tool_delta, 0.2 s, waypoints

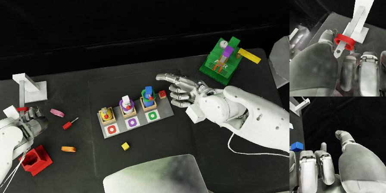R 46 760 324, -98 -5 17, -1 -95 -30, 38, tips -54 -71 200, -51 -117 200, -27 -76 100, -7 -79 93, 14 -82 84. L -429 898 264, -49 35 80, 70 70 12, 51, tips -51 66 198, -50 128 198, -26 77 98, -6 78 94, 16 80 88. Camera 1028, 0 94 33, 100 0 0

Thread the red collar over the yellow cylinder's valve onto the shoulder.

R500500500500500500503t500500500i500500500l500500500 L493499489500500500454m500500500l500500500
